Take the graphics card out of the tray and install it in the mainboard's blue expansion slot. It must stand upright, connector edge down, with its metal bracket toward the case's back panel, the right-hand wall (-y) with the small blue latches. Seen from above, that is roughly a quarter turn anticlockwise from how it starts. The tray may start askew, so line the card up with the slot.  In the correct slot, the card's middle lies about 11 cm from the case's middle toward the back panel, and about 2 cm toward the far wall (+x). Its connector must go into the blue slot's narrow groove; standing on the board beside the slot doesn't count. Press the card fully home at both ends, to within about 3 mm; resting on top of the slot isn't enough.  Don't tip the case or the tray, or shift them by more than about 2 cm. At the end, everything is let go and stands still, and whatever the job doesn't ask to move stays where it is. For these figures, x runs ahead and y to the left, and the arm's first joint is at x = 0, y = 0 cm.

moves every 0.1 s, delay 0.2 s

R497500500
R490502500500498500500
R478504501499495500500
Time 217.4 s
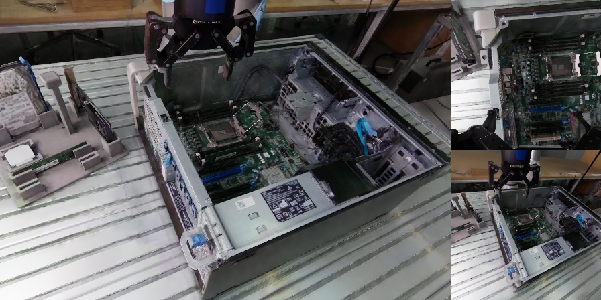C548 R499569341499600506594498534090

R464507503499492499500
R450509506498490499500
R438511509498487499500
R429513513498485499500
R422514518498483500500
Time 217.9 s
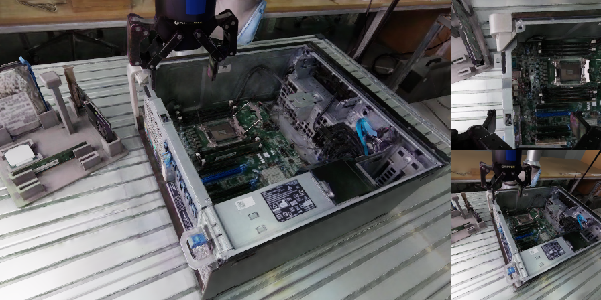C548 R491571342500600505592498539090

R419515523498482500500
R419516528498482500500
R422516532498482501500
R427515534498483501500
R435514534498484501500
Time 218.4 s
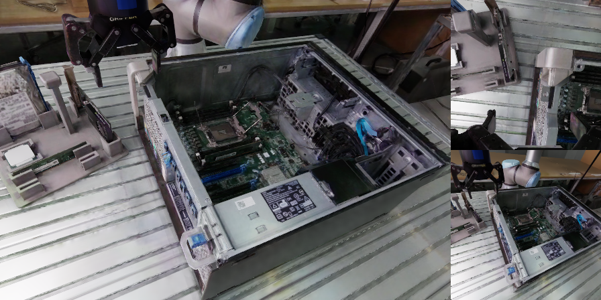C548 R468575347500600503584498555090

R444513532499485501500
R455510528499488501500
R467508521499491501500
R479505514499494501500
R487503508500497500500
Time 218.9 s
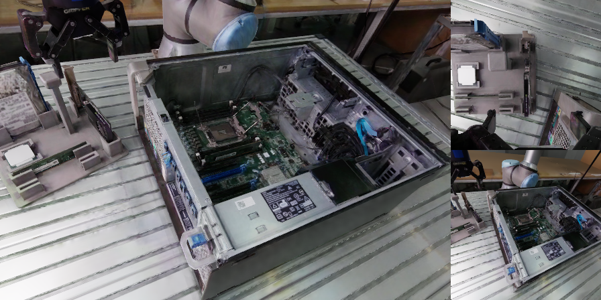C548 R450579357499600502574500568090

R493501504
R497500502
hold
hold
hold
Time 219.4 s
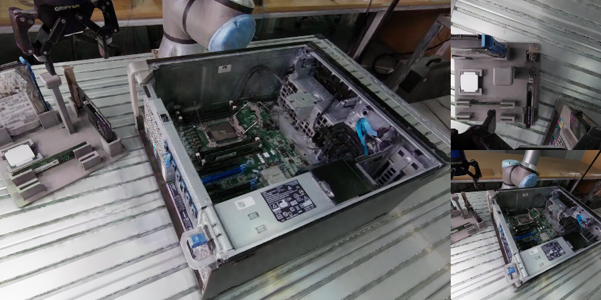C548 R446580359498600501571500570090

hold
R499505500500500501460
R498512500500500501460
R498513500500500501460
R499518501
R500520501500500500465
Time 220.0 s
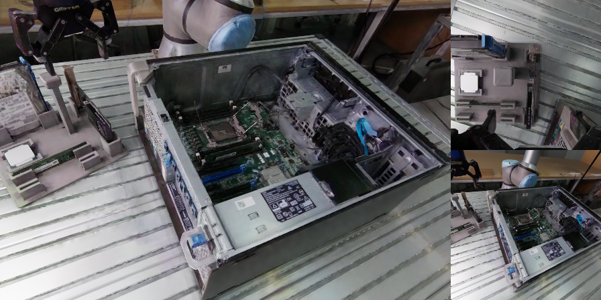C548 R446581359498600502571500570082

R500522501500500500481
R500518501500500500488
R500517501500500500488
R500517500
R500517500
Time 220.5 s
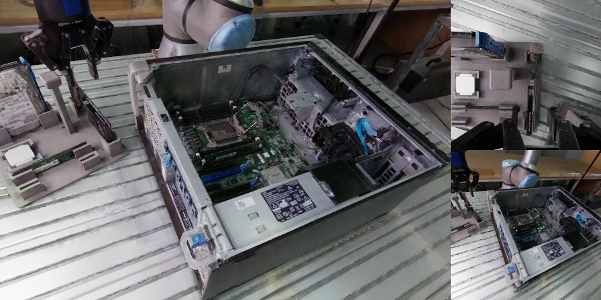C548 R445586359498600502571501570039

R500517500
R500516500
R501514501
R501513501
R501512501
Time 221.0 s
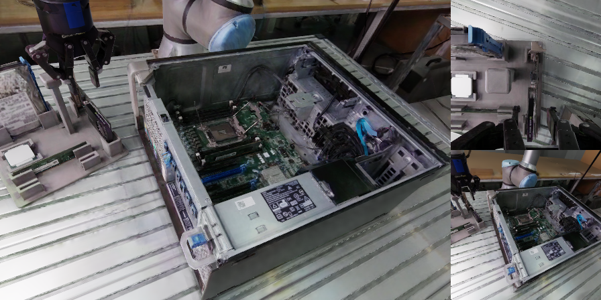C548 R445591359498600502571501570038

R501511500
R500510500
R500509500
R500509500
R501508500
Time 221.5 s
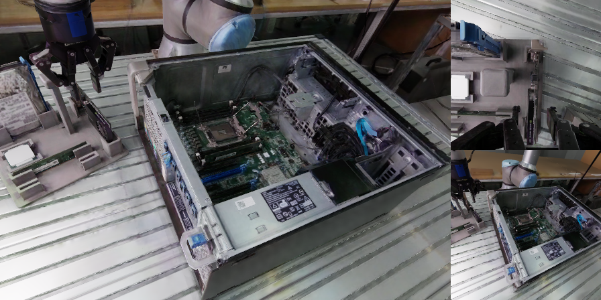C548 R445594359498600501571501570038

R501507500
R501507501
R501506501
R501506501
R501505500
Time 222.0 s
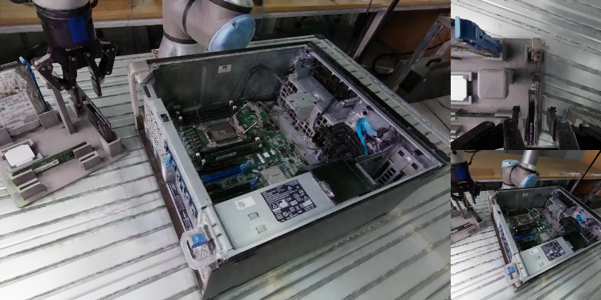C548 R445596359498600501571501570038

R501505500
R501505500
R501505500
R501505500
R501505500
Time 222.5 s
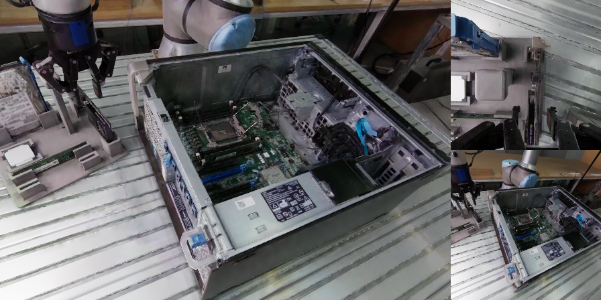C548 R445598360498600501571501570038

R501505500
R501505500
R501504500
R501503501
R501502501
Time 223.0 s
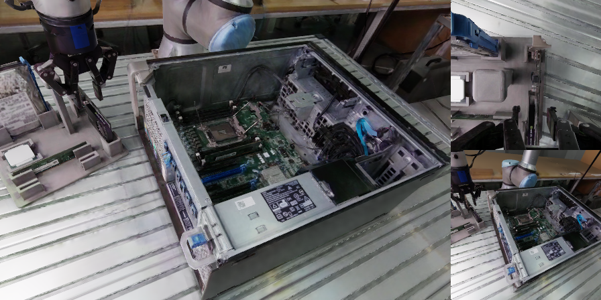C548 R445599359498600501571501570038

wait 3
R500504500
R500507500
R500509500
R500511500
R500511500
R500510500
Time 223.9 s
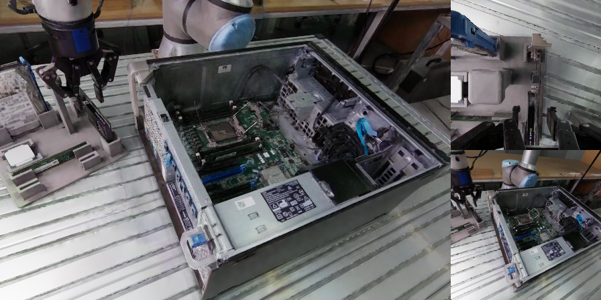C548 R445601360498600501571501570038

R500510500
R500509500
R500508500
R500507500
R500506500
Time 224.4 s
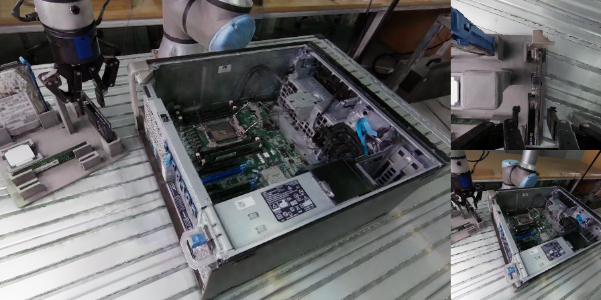C548 R445604360498600501571501570038

R500506500
R500506500
R500505500
R500505500
R500505500
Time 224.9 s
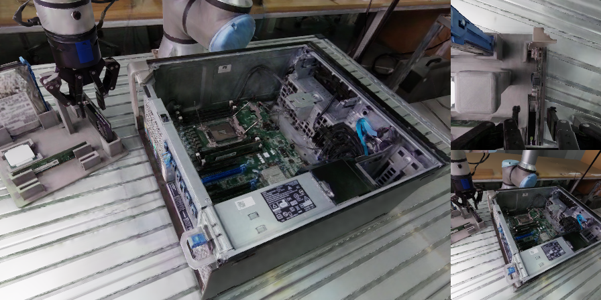C548 R445605360498600501571501570038

R500504500
R500504500
R500503500
R500504500
R500504500
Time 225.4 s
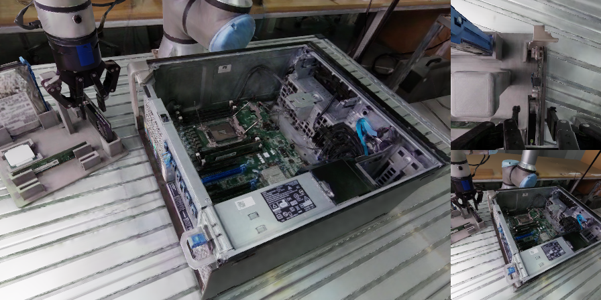C548 R445607360498600501571501570038

R500504499
R500504499
R500503500
R500503500
R500502500500501500462
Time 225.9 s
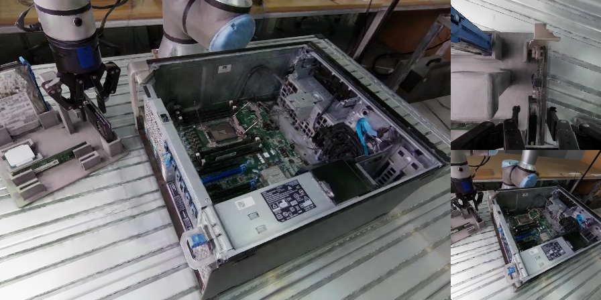C548 R445608360498600501571501570038

R500502500500501500462
R500501500500501500462
hold
R500501500500500500479
R500501500500500500485
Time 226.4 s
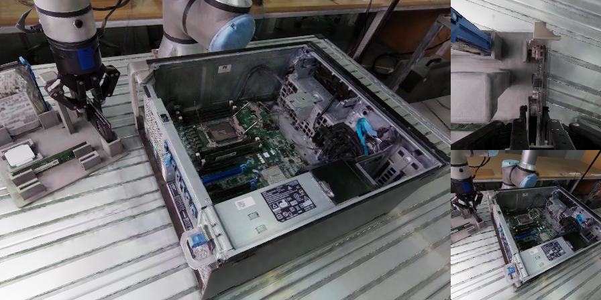C548 R445608360498600501572501570019

R500501500500500500485
R500500500500500500485
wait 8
R501496500
R501492500
R501483500
R500474499
R499465499
R499458499
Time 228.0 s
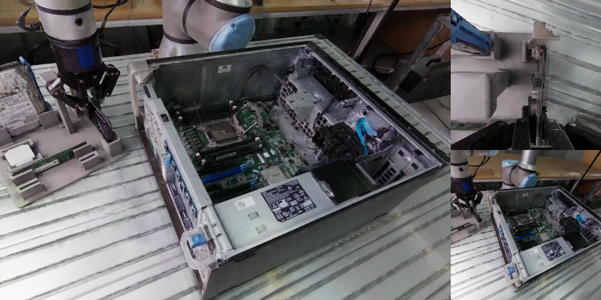C548 R445607360498600502572501570016

R499448499
R500441499
R500429500
R500419500
R500411500
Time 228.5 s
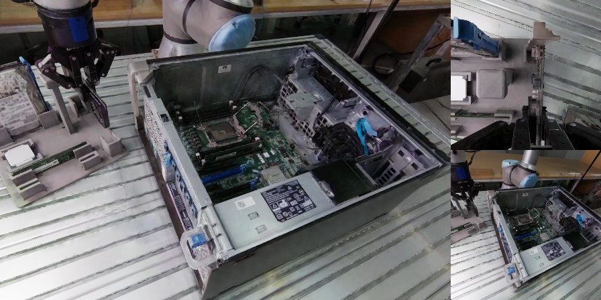C548 R445594360498600502572501570016

R500429500
R500427500
R500447500
R500463500
R500478500
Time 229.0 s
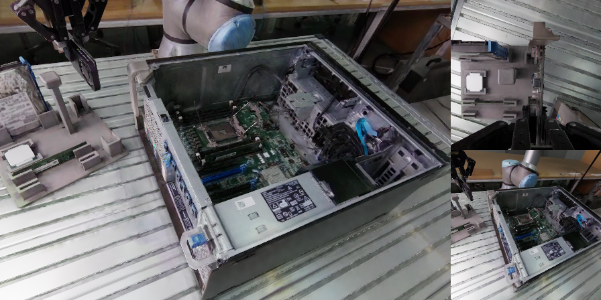C548 R445572359498600502572501570016

R500488500
R500494500
R500496500
R500497500
R500498500
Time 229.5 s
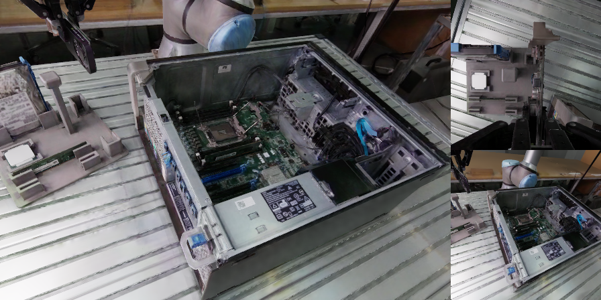C548 R445565360498600502572501570016

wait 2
R504498495500497500490
R516498485500489500490
R536497470500477499490
R560498455500464498490
R586498443499451497490
R611498437499441496490
R593498451499452497490
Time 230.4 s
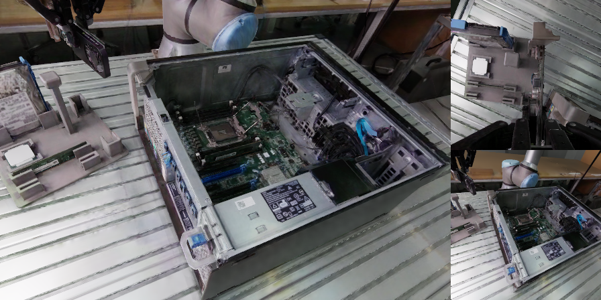C548 R453564354498600501560500580016

R608499454499447497490
R620500462499445497490
R597500472500456498490
R608501478500453497490
R608501486500454497490
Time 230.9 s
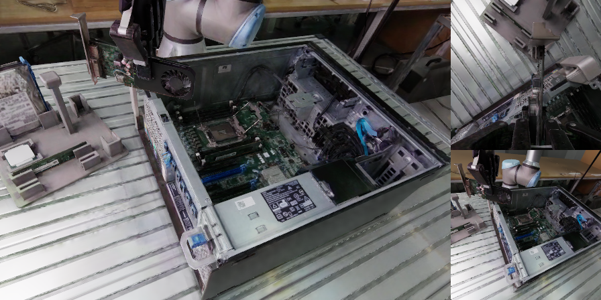C548 R483564338501600500508500600016

R604502491500457497490
R587502496500464498490
R561501498500475499490
R537501500500485499490
R520500500500492500490
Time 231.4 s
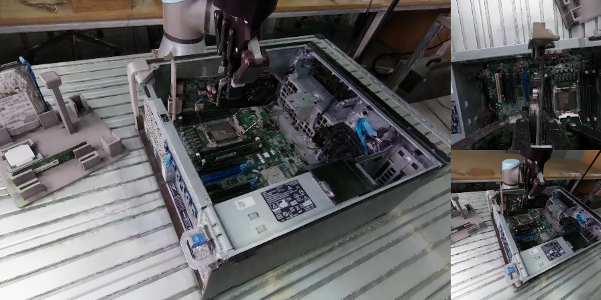C548 R513564334504600501464500593016

R510500500500496500490
R505500499
R502500499
hold
hold
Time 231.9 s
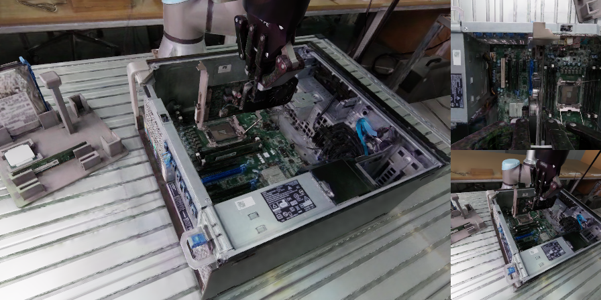C548 R520564334504600502455500589016

hold
R500510497
R498538493
R496572491
R494602494
R493613499
R493600504
R495572506
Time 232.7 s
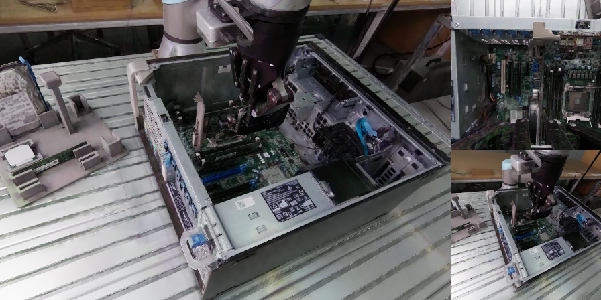C548 R520578332504600501455500589016

R496544506
R498524504
R499512503
R499506502
R499503501
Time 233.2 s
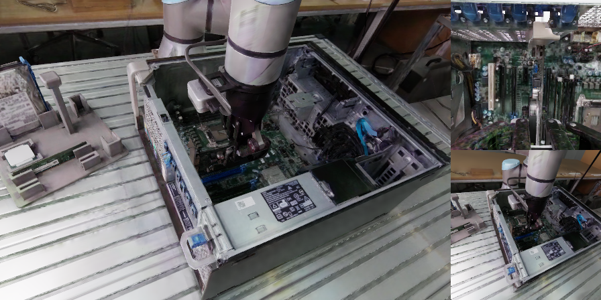C548 R518599332504600501455500589016

R499502501
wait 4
R498501499
R496502498
R494503497
R493504497
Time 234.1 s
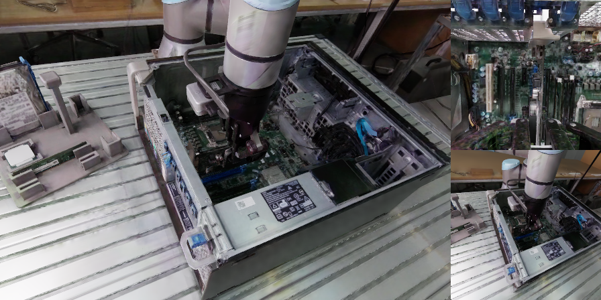C548 R518600333504600502455500589016

R495503498
R495504498
R496504498
R497504498
R497504498
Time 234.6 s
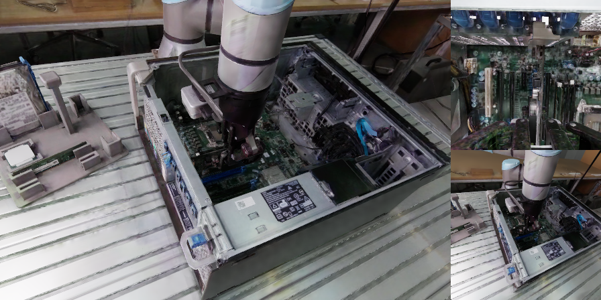C548 R516601332504600502455500589016

R498505498
R498504499
R498505499
R499504499
R499504499
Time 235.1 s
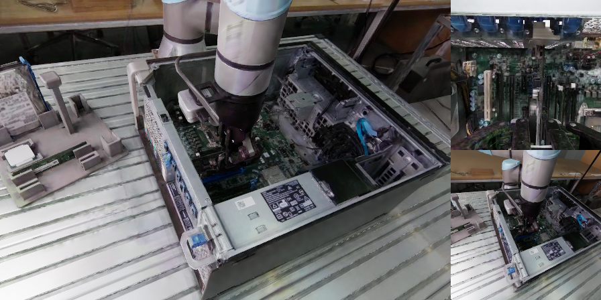C548 R515602331504600502455500589016

R499504500
R500503500
R500503500
R500502500
R500502500
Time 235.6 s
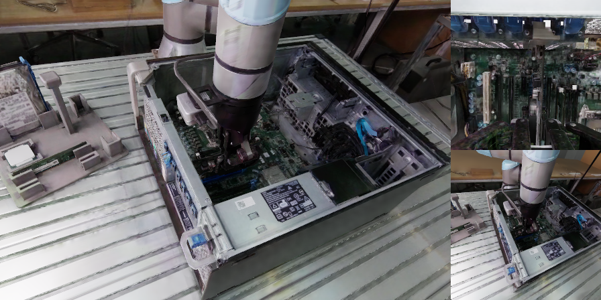C548 R515604331504600502455500589016

R500502500
R500502500
R500502500
R500502500
R500502500
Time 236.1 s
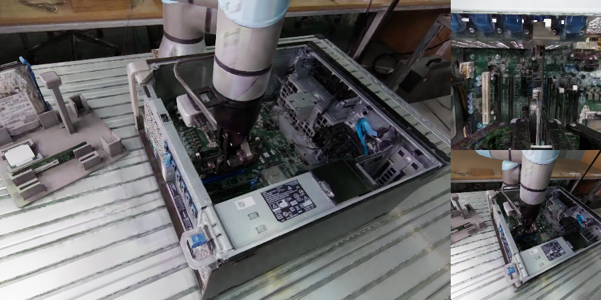C548 R515604331504600502455500589016

R500502500
R501502499
R501503500
R501503500
R501503500
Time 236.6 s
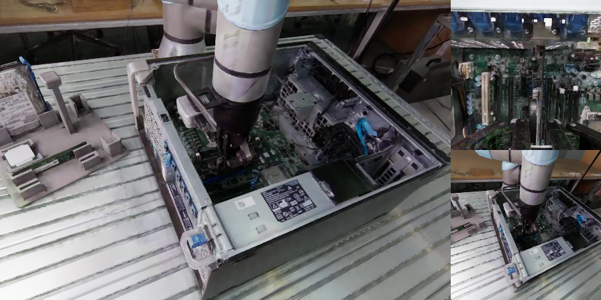C548 R515605331504600502455500589016

R501503500
R500502500
hold
hold
hold
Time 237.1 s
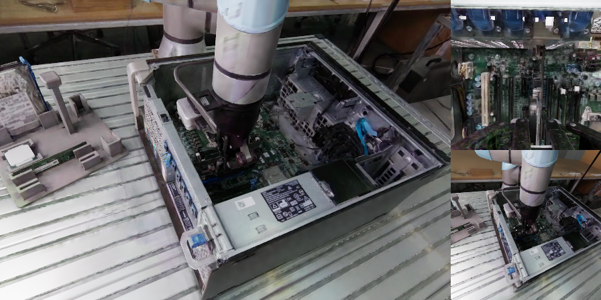C548 R515606331504600502455500589016

R500501500
hold
hold
R500501500
R500502500
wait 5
R500501500500501500523
R500501500500501500523
R500501500500500500523
R500500500500500500523
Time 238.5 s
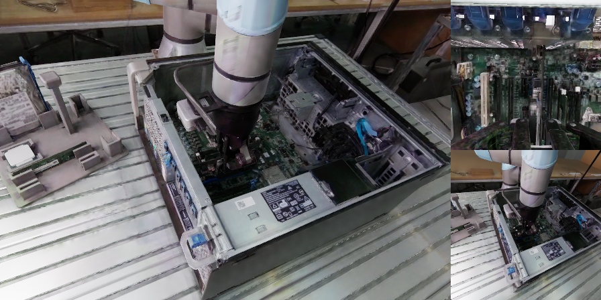C548 R515606331504600502455500589016

R501500500500500500512
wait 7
R500493500
R500487500
R501466501
R503446501
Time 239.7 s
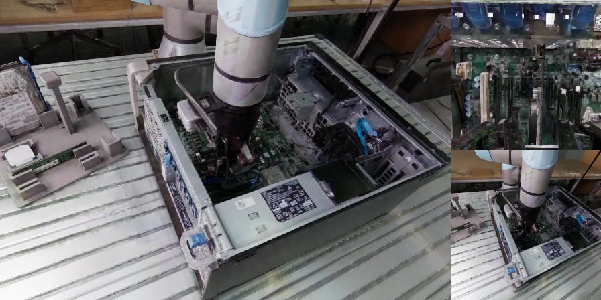C548 R515606331504600502455500589039

R505430502
R506420503
R506414503
R506412504
R505432503
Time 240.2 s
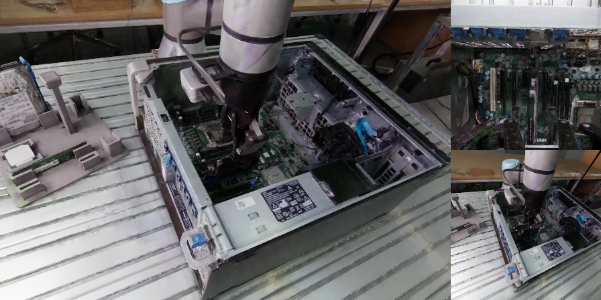C548 R516591332503600502455500589039

R504453503
R502472502
R501485501
R500492501
R500496500
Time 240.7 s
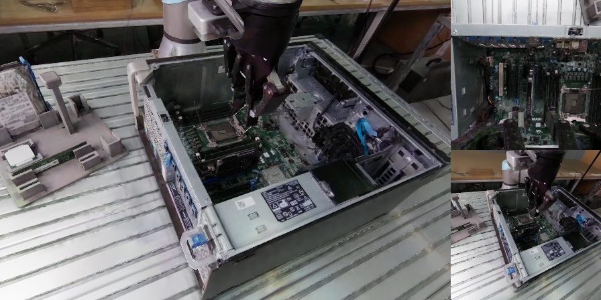C548 R518573332503600502455500589039

R500498500
hold
hold
hold
hold
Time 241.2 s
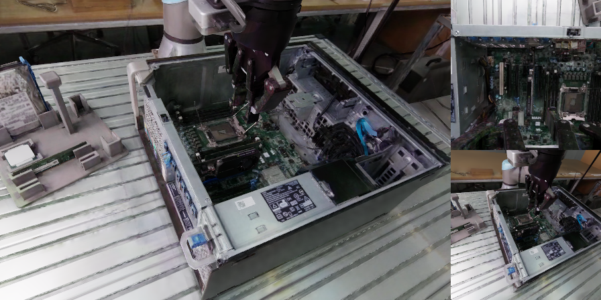C548 R518572332503600502455500589039

hold
hold
hold
hold
hold
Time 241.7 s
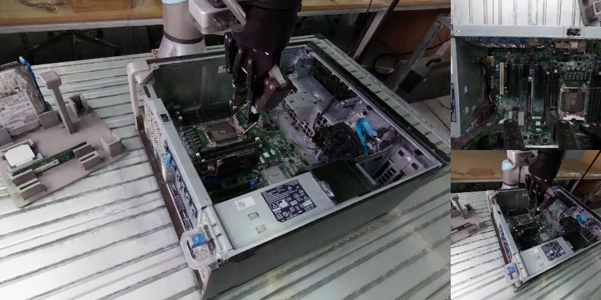C548 R518572332504600502455500589039

hold
hold
hold
hold
hold
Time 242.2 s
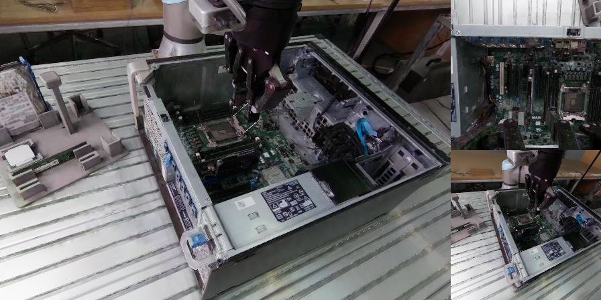C548 R518571332504600502455500589039

done
